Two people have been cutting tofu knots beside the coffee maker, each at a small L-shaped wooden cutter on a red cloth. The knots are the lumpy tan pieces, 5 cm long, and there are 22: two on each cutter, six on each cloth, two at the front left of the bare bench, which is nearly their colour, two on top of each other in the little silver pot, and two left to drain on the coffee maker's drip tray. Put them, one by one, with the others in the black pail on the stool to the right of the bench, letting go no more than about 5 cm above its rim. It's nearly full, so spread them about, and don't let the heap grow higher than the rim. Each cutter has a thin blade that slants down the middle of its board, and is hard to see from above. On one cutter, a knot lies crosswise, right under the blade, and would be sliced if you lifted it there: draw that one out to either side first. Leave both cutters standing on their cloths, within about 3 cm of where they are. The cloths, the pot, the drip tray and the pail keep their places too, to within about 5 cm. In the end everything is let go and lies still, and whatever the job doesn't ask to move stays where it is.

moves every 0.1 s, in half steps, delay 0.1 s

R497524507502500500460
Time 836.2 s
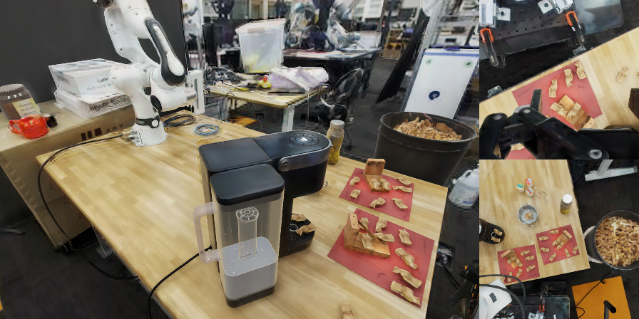C530 R611547341499596470410486458089e678458264

R495548513504502499460
R490596520508504498463
R487634525512508498472
R484668524517510494482
R482686522521514494492
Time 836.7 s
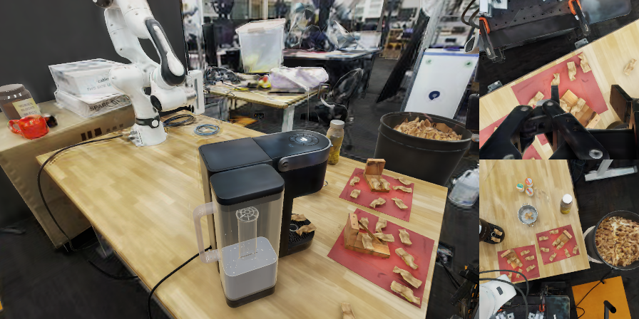C530 R609562345498597475409488460048e674456269

R484694520525516493500
R485696517525518495500
R487696515525518495500
R486696513524518497500
R487682509518516496500
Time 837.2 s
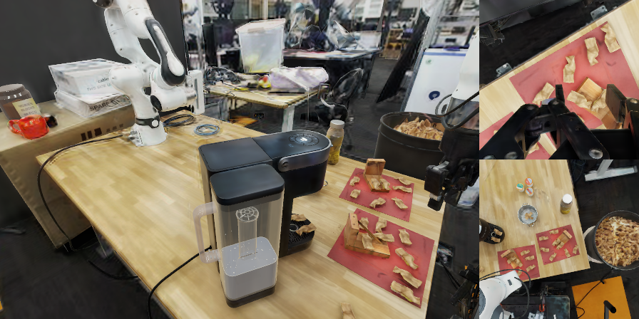C530 R607597348499600493405497468048e660453285

R489670506514514497500
R491636508507510496500
R491610508506508499500
R492568510502506500500
R491536514
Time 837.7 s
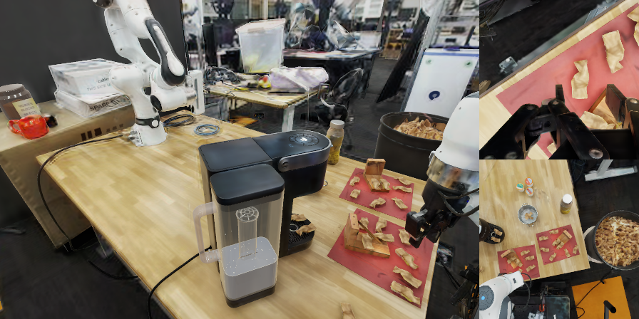C530 R607622348501600499404500473048e642456309

R488512513
R488500513
R492496510
R495496505
hold
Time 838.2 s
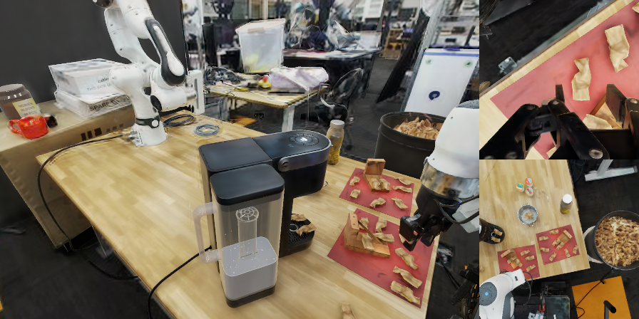C530 R605623350500600499403500474048e639458314

hold
hold
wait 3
R500506500
R498512502
R498518502
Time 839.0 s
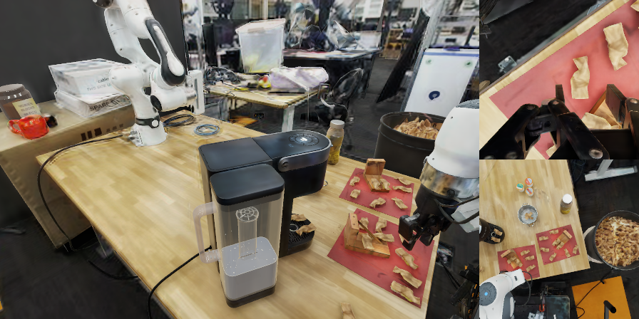C530 R605623350500600500403500474048e638458314

R498522500
R496528501
R494530501
R495530503
R495530505
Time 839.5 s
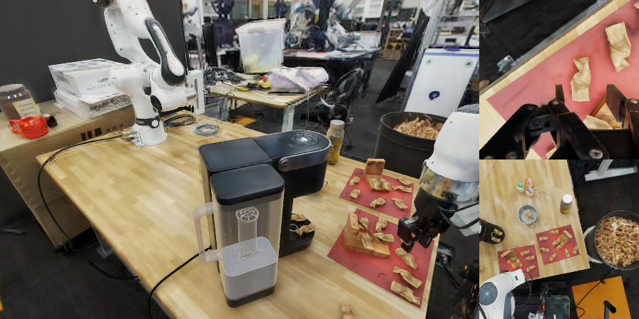C530 R605625350500600500403500474048e636460316

R495530505
R495530505
R495526503
R496526503
R496526503
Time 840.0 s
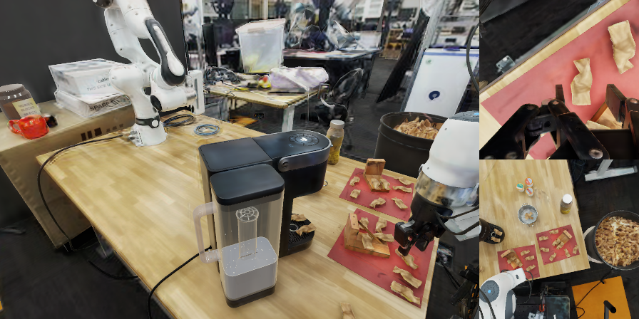C530 R604629350500600500403500474048e633462320

R498528502
R498530500
R498530500
R498530500
R498526502
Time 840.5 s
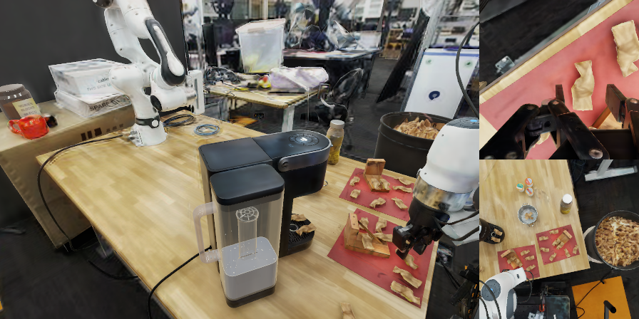C530 R604632350500600500403500474048e630465323

R498524502
R498522502
R498522500
R498522500
R498522500
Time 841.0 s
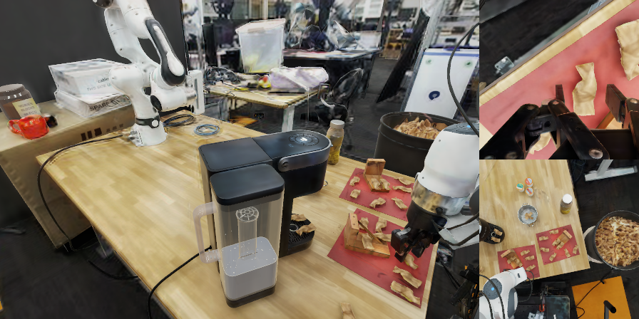C530 R604635350500600500403500474048e627467325

R498524500
R498524502
R500524502
R500524500
R500524500
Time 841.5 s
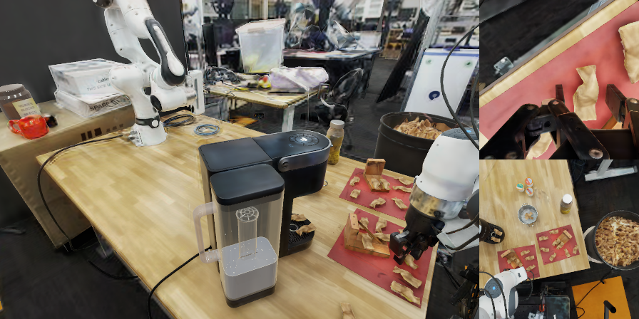C530 R604637350500600500403500474048e626469327

R500500500
hold
R500498500
hold
R500492500
R500484500
R500484500
R500486500
R504488497
R505490495
R505490495498498498460
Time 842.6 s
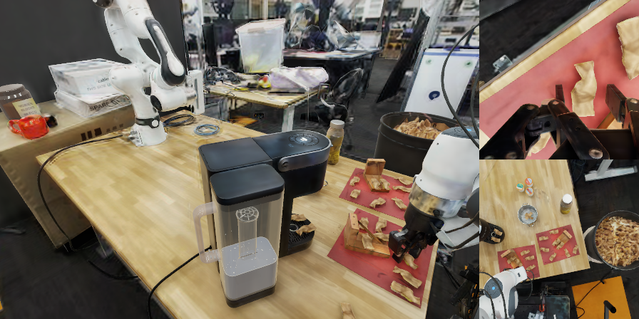C530 R603636351499600501403499474048e626468326

R505490495498498498460
R505490495498498498460
R505492495498498498465
R505494495498498498474
R505496495500498500483
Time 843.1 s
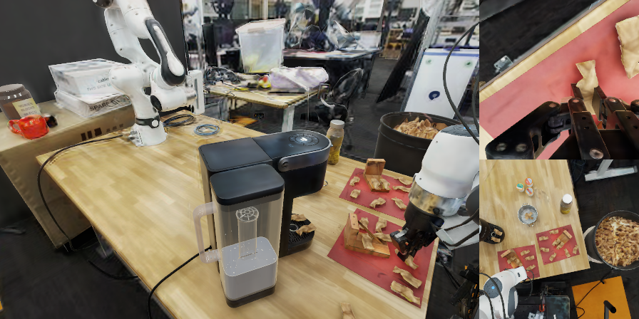C530 R604635351500600500403500474016e627467325

R503500495500498500484
R502502498500498500484
R500502500500498500484
hold
hold
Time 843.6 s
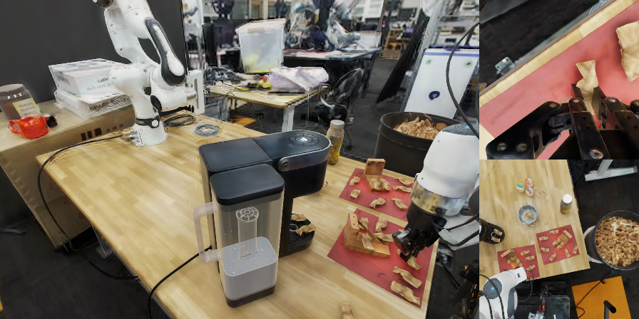C530 R604635350500600500404500473016e628467325

hold
hold
R502478500
R504456499
R531420490500506500490
R557390480500508502490
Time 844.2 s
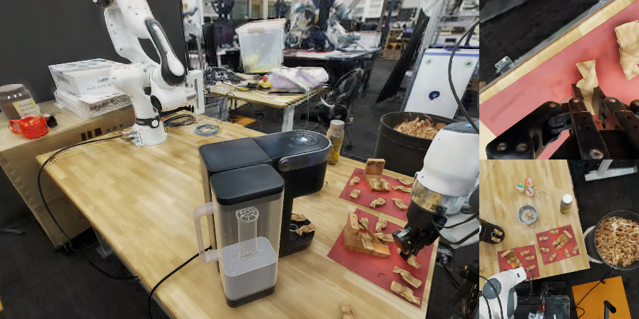C530 R604632350500600499404500473016e632463320

R590364490500512502490
R615350503502516502490
R627350542504518501490
R625356571506520501490
R618376599504524501490
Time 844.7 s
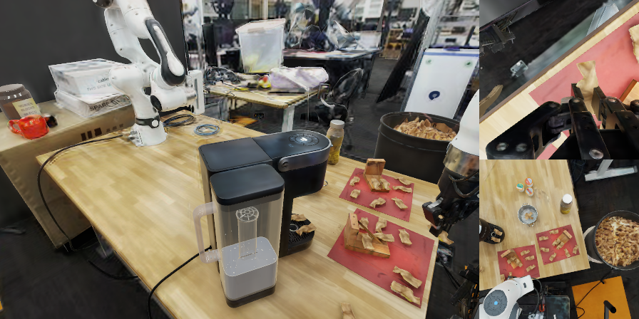C530 R624607356501600499401500483016e652453297

R608396621504526501490
R598414643502526502490
R589428659500526500490
R584442671498528500490
R581452679496528499490
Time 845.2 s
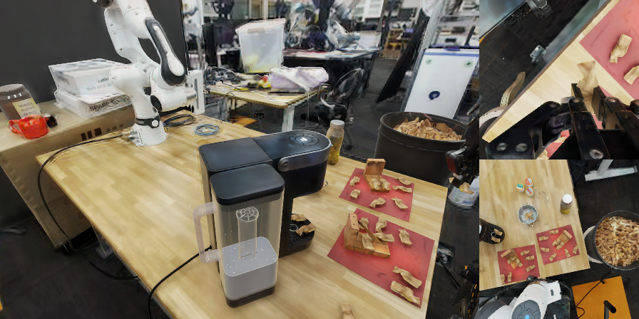C530 R641591377499600503400499499016e659452288

R580466684494528499490
R579476690493528497490
R578484694491528498490
R577490699491528498490
R574498703491530498490
